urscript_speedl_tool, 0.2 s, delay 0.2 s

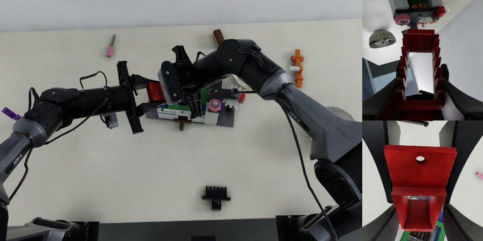R -43 586 331, -62 78 11, -25 -34 91, 46. L -68 575 318, 86 38 34, -23 -30 93, 39. Camera 830, -2 92 40, 100 2 0

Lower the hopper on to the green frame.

speedl(in_tool([0.009, -0.002, 0.015, 0.00, 0.00, 0.00]), a=5) # right
rq_move(139) # right
speedl(in_tool([0.001, 0.000, 0.002, -0.01, 0.00, 0.01]), a=5) # left
rq_move(255) # left
